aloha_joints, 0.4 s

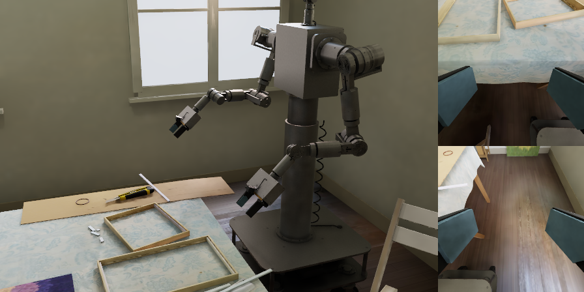R joints 110 -89 71 78 -9 -52 -157, 532 -396 135, 73 1 -68, 1 -100 0, 82. L joints -78 -89 107 -99 22 44 -24, 469 407 82, 73 2 -69, 0 -100 -3, 82. Torso joints 119. Base. Camera 1060 1762 864, -32 -88 -34, -94 34 0
[-1.360, -1.559, 1.865, -1.729, 0.384, 0.766, -0.423, 1.00, 1.914, -1.551, 1.243, 1.360, -0.160, -0.902, -2.741, 1.00, 0.119, 0.000, 0.000, 0.000]

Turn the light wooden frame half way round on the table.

[-1.360, -1.559, 1.865, -1.729, 0.384, 0.766, -0.423, 1.00, 1.914, -1.551, 1.243, 1.360, -0.160, -0.902, -2.741, 1.00, 0.119, 0.019, -0.006, 0.000]
